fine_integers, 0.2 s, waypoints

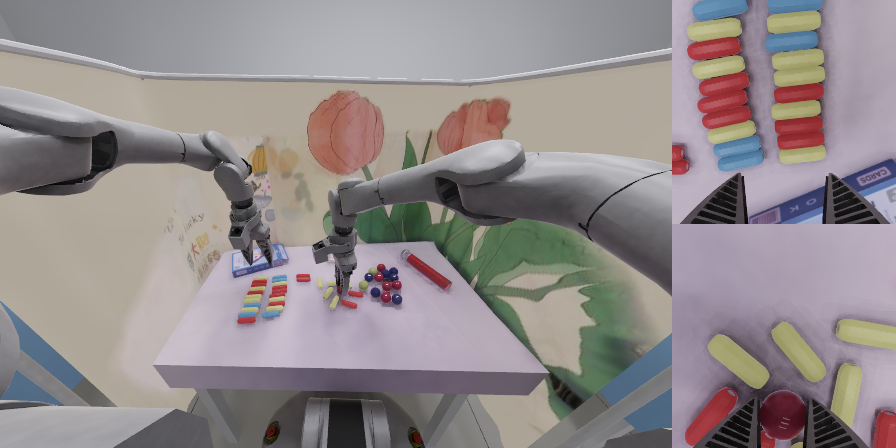R 410 17 27, 0 0 -100, 94 35 0, 34. L 453 306 104, 15 1 -99, -2 100 0, 60. Base. Camera -122 25 579, 88 2 -48, 3 -100 1
41030,1722,2660,17923,25771,16,3405,45345,30621,10404,-293,29911,62,5954,0,0,0

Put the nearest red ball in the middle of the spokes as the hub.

41049,1729,2660,17859,25804,33,4718,45343,30597,10402,-306,29909,42,5966,-1,5,-3
